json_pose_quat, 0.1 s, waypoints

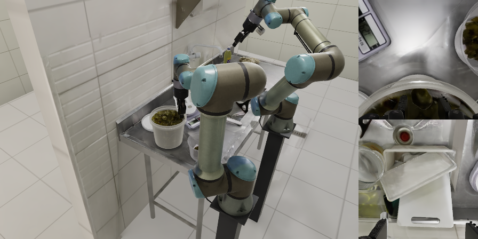R 371 -396 418, 47 -2 -88, 1 100 -2, 88. L 431 112 173, 0 0 -100, -70 71 0, 38. Camera -193 1052 951, 45 -67 -58, -83 -56 0
{"right": {"position": [0.371, -0.396, 0.418], "rotation": [0.244, 0.003, 0.970, -0.009], "gripper": 0.088}, "left": {"position": [0.431, 0.112, 0.173], "rotation": [0.001, 0.380, -0.925, -0.001], "gripper": 0.038}}

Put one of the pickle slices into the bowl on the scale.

{"left": {"position": [0.431, 0.112, 0.161], "rotation": [0.001, 0.381, -0.925, -0.001], "gripper": 0.022}}
